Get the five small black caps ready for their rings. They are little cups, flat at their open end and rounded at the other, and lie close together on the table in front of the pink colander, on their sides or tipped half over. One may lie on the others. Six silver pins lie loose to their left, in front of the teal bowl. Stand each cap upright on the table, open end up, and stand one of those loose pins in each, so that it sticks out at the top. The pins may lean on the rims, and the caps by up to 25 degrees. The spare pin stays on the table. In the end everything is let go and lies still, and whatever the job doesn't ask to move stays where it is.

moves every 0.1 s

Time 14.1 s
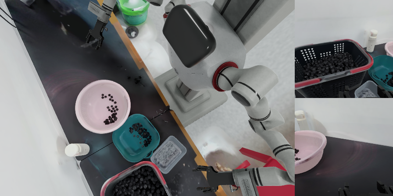C575 R425731387453558434420502559063e515683427 L552699217419558486483500599063e616679273

R505502498502500498490
R511504496505500497490
R519508494507499496483
R525510492508499495488
R527511491509498495483
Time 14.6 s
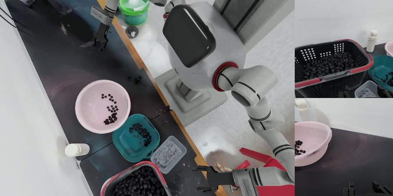C575 R433734384457568440419501559041e520684427 L552699217419558486483500599063e616679273

R527511491509498495489
R526511492509498496483
R526511492509497496488
R527510492509497496493
R526510491509497496500
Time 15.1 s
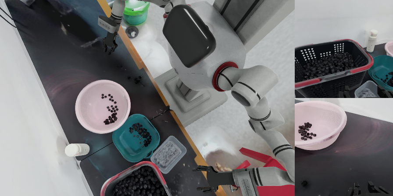C575 R446739379466580450416498555022e526685425 L552699217419558486483500599063e616679273

R527510491509496496500
R526509491508496497500
R526510492508496497500
R526510491508496496500e504499500
R526509491508495496500e501499502
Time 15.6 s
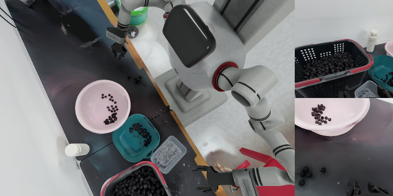C575 R460744374475588460412496548022e529686423 L552699217419558486483500599063e616679273

R525509493509494498500
R525509493509495498500
R524508492507495497500e498501499
R514505495504497498500e495498506
R508503498505496499500
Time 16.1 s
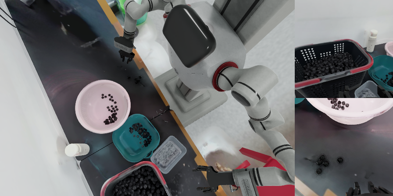C575 R471748371482594470408495539022e528686422 L552699217419558486483500599063e616679273

R510504498507494498500
R511503496507493497500
R508502496507494497500
R506502496506493497500e475501499
R505502497506493497500e474499500
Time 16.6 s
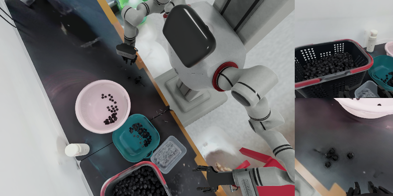C575 R476750369490597480404496528022e518687420 L552699217419558486483500599063e616679273

R504502500507492498500
R504502499507492498500
R504502499506493497500
R505501498506493497500
R506501498505493497500
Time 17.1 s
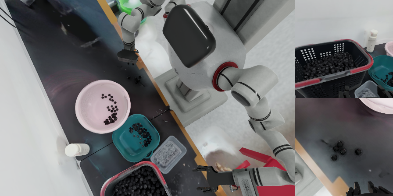C575 R479751369497600491401498515022e508688416 L552699217419558486483500599063e616679273

R505501497504494497500e481496497
R503501498502496498500e487496501
hold
hold
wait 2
R504501495503500500500
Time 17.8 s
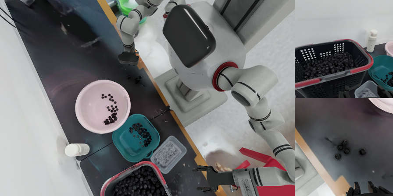C575 R480751368500600494401500510022e503687414 L552699217419558486483500599063e616679273

R507502491506499500500
R513503481508497500500
R516504478510498501500e479502464
R511502483506498500500e479497479
R506501488506496500500
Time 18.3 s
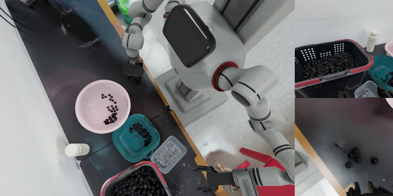C575 R485753361499600508400499507022e496688401 L552699217419558486483500599063e616679273

R508502489509498500500
R508501488505498500500
R505500492506498500500e483492481
R505501494510498500500e479489474
R503500492510496500500
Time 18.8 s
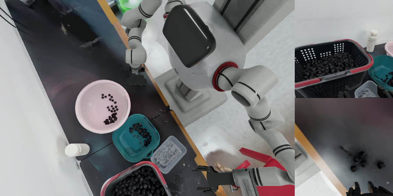C575 R488754358499597523400498504022e489685388 L552699217419558486483500599063e616679273

R505500492510497500500
R506500494510497499500
R506500493510497499500e489486468
R505500494511498499500e488483467
R502500493510497499500
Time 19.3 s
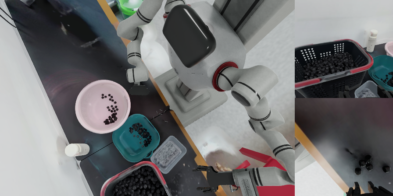C575 R490754356499591542400499500022e486680372 L552699217419558486483500599063e616679273

R503500495506498500500
R505500494504498499500
R505500495506499499500e497486478
R504500495504499500500e494485483
R501499497
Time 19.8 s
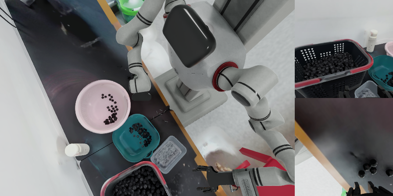C575 R492754353499587550400500498022e486675362 L552699217419558486483500599063e616679273

hold
hold
hold
R500503496500498500500 L498501501500500498489
R500506493500495500500 L496503503501501497489
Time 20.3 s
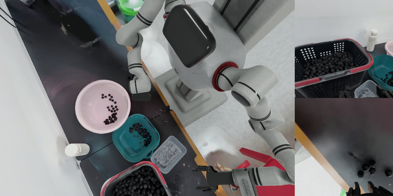C575 R491755353497586550400499496022e486674361 L552699217420559486483500599057e616679272

R501509491499494500500 L494505505501502496482
R501511491499494500500e500492488 L493506506501502494487
R501510497500496500500e497491492 L492506508500502494481
R500507501 L492506508500502494486
R498506504 L492507509501502494481
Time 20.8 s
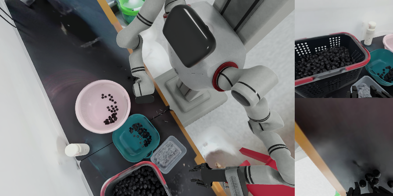C575 R492759351494587549401500489022e487672358 L548702221426566489485500599028e615679271

R499506503 L493507509500503495487
R499505503 L494507509500503495483
R500504502e495494498 L494507509500503494489
R500502501500500500488e494492496 L493507509499503494495
R499500499500500500488 L494506509499503495500
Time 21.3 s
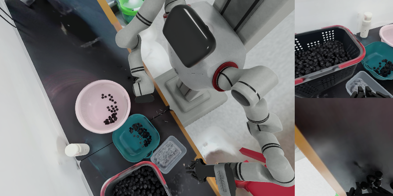C575 R492761352494587550401500489016e485671358 L544706226432573493490501600008e613679269

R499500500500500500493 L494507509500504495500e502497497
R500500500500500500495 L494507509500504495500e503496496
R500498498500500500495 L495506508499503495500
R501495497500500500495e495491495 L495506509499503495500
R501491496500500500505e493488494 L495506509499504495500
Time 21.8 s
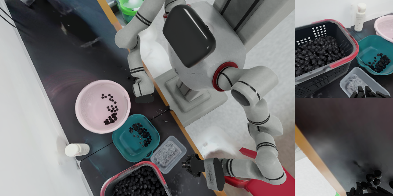C575 R492760352494586550401500489015e484669357 L541709231439579497497502600008e613679267

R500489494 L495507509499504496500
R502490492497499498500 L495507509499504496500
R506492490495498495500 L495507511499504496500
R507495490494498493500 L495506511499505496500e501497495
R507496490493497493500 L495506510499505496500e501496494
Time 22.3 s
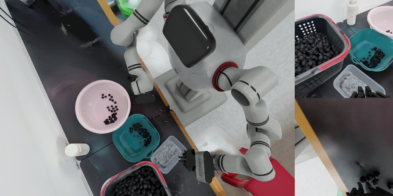C575 R494756347499590543401506485010e480666358 L539713236445583500505503600008e611678265

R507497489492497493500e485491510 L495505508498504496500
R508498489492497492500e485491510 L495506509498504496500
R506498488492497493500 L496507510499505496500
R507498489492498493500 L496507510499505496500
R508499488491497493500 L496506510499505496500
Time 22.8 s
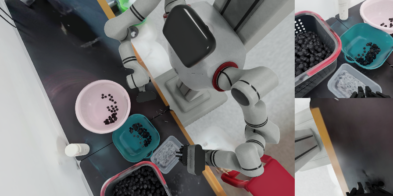C575 R499755341509595530404516478010e475664364 L536716241451587502513505599008e609678262

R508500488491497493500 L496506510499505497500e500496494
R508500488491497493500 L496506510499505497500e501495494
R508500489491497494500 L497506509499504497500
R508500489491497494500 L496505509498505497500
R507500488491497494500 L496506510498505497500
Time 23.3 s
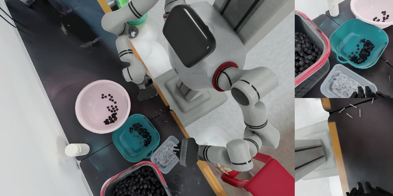C575 R503755335519597515408523468010e472665371 L535719246456590505522506597008e608678260

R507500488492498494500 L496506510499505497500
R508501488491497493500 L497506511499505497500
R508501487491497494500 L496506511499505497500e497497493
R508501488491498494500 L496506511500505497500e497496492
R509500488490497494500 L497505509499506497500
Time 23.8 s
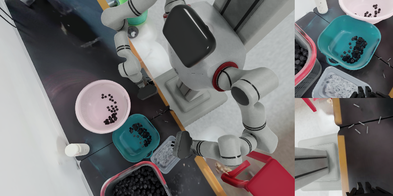C575 R507755329530596501414527458010e471667378 L533722252461592508531505595008e605677257

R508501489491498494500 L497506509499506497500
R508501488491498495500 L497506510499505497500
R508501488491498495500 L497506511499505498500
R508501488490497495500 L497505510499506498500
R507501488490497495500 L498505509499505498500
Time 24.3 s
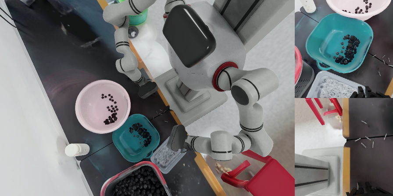C575 R512755323539591487419527447010e472671385 L531725257467594510541505591008e601678255

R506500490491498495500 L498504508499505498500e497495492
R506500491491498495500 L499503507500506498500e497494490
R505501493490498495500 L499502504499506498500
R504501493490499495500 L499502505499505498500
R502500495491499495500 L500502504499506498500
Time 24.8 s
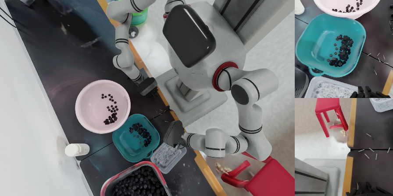C575 R515756319548584474425523438010e475674392 L531727261471595512550504587008e599676252

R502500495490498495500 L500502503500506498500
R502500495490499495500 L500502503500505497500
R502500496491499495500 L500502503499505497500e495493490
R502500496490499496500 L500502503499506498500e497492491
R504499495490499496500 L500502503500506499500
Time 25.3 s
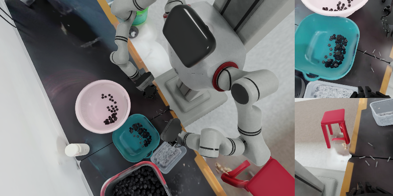C575 R516756317555574461430516431010e479678399 L531728262476596514558503581008e596674248

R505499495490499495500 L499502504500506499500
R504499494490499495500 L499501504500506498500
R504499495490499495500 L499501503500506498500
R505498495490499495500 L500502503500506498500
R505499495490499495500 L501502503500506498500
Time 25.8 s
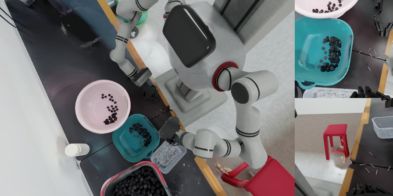C575 R517755315562561450434507426010e484682400 L530729264480597516566501575008e593673246

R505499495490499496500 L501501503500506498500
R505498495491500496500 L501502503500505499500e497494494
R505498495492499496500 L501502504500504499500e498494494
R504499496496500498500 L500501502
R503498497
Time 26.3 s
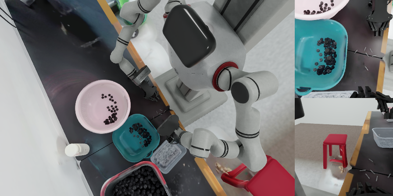C575 R518755313565552444435500424010e488684399 L531730266483597518571499570008e591672245

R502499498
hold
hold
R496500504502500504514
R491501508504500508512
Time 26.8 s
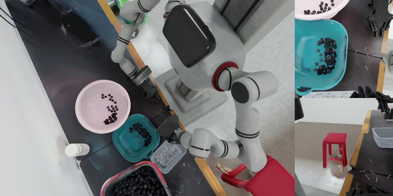C575 R518754313563555445434499425018e487683401 L531730266483597518571500570008e591672244

R481502515506500513507
R476503520507499515500
R473502521506498516500
R473503521505498516500
R474502521505497516500
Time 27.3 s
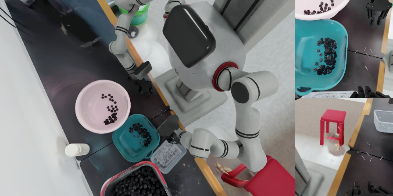C575 R507755322547575453437491423022e481677410 L531730266483597518571499570008e591672244

R474502521505496516500
R474501520504495517500
R474501520505495516500
R474501521505494515500
R474500520505493515500
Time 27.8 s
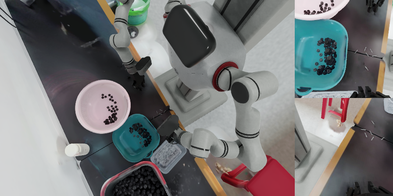C575 R494755333528589463448482417022e477670415 L531730266483597518571499570008e591672244

R475500520505493515500
R474500520505492515500e497494505
R474501521505492514500e498495504
R476500519504493513500
R485500512503495508500
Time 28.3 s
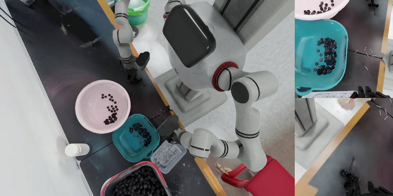C575 R483755342510596473464478409022e474666416 L531730266483597518571499570008e591672244

R488500509504495508500
R487500510505492511500
R488500509505490512500
R490499507506490512500
R493499504506490512500
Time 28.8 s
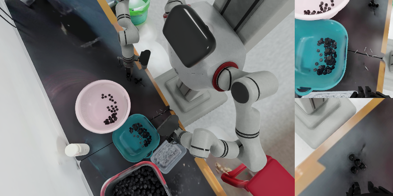C575 R477756347494598483482482403022e472665413 L531730266483597518571499570008e591672244

R494499502506489511500
R495499502506489510500
R495499502506489510500
R498499500504494506500
R497499500504494506500
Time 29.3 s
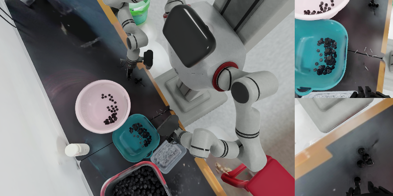C575 R475755349481598491500491400022e470667404 L531730266483597518571499570008e591672244

R495500502506491508500
R498500500504493505500
R498499499503494504500
R495499503505493506500
R497500501503496504500
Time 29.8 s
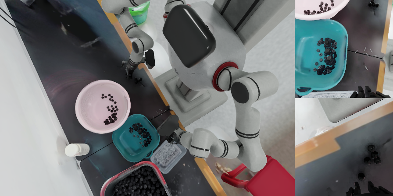C575 R473755350472596496513500401022e470668399 L531730266483597518571499570008e591672244

hold
hold
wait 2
R504502500500499500500 L500501501499501500500
R507504501500498500500 L499502502
R509507502 L497504504499502500500
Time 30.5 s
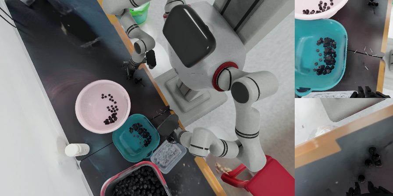C575 R474756350471596496515500401022e470669398 L531730266484597517572500570008e591672244

R510508501500498500500 L497505506
R506509500 L497505506499502500500
R500509499e507507504 L496506506
R498507499e506507505 L496506506499502500500
R499506499 L496505506
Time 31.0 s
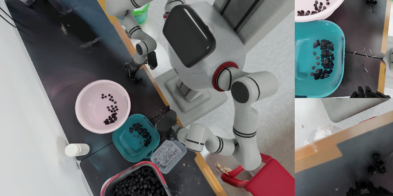C575 R476761351471596496516500401022e473672399 L529733269485598516574500567008e588674246

R500505498 L496505506500502500500
R499504499 L496506506
R500502500500500500488 L497506506499502500500
R500501500500500500488 L497506506
R501500500500500500493 L496505507499502500500
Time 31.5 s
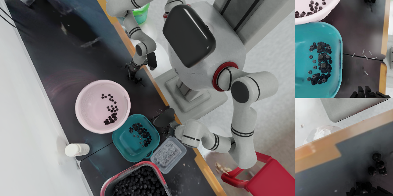C575 R475762350471596495516500401015e474672399 L528736272486598515576501565008e586675247

R501500500500500500495 L496505506
R501497500500500500495 L497506506499502500500
R502494500500500500495 L497506506
R503491500500500499505 L496505507499502500500
R503488500e501500503 L496506506
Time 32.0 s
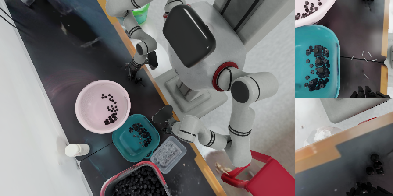C575 R476759350472596495517500401015e473672399 L527739275487598514578501562008e584677248

R504490497498502499500e502502504 L496506506500502500500
R508493494496503497500 L497506506500502500500
R510495491495504495500 L497505506499502500500
R510496492495505494500 L497505506499502500500
R510497492495505494500 L496506506499502500500
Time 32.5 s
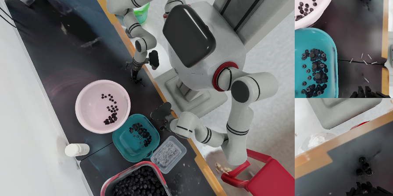C575 R481756346478597490510492401015e474673401 L526742277488598513580502559008e582679250

R510497492495505494500 L496506506
R510497491495505494500 L496505507499502500500
R510498491495505494500 L496505506
R510499491495505494500 L496506506500502499500
R510499492495505493500 L497506506500502499500
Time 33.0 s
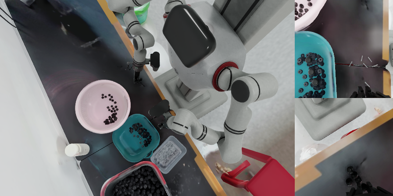C575 R486755341488598483500483402015e476673404 L524745280490599512582501557008e579680252

R510499491495505493500 L496505507499502500500
R509499492495506494500 L497505507499502500500
R510499492495506494500 L496506506499502500500
R510499491496505493500 L496506506
R510500491496505493500 L496505506500502500500
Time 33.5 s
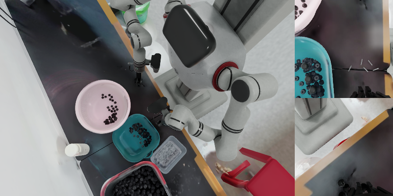C575 R492755337497597475488475404015e478674408 L523748283491599511584501554008e576681253

R510500491496505493500 L497505506500503500500
R511500491496505493500 L496506506
R510500490496505493500 L496506507499502500500
R511500491496505493500 L497505507
R511500490496505493500 L497505507499502500500
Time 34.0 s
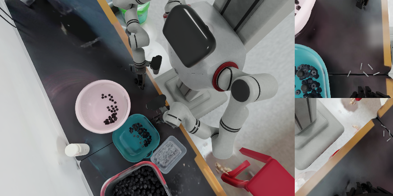C575 R497755332507595468476471407015e480676410 L522751286492599510586502551008e574682255

R511500490496505492500 L497505505
R511500490496505492500 L496504505500502500500
R511500490496505493500 L497504505499502500500
R511500490496504493500 L497503505499502500500
R511500490496504492500 L497503505500502500500
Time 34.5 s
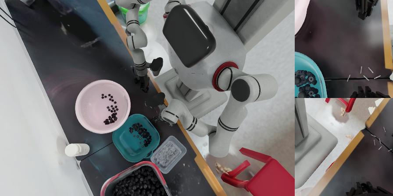C575 R503755327516591461465468412015e483677412 L521754288493599509587502549008e572683257

R510500490497505492500 L497503503500502500500
R510500490497505492500e510507502 L498503504499502500500
R511500489496505492500e511507502 L498502504499502500500
R512500490497505491500 L498502504500502499500
R511500490497504492500 L499502502499502499500
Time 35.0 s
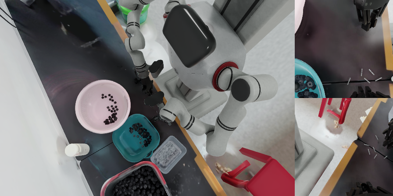C575 R508756322526585455454470417015e487680413 L520755289494599508589501546008e570683257

R510500489497504492500 L499502503499502500500
R510500490497505492500 L499502503499502500500
R508499491497505492500 L499501502500502500500e494497497
R508499492497504491500 L498501503500503500500e494496496
R506499493497504491500 L499502501
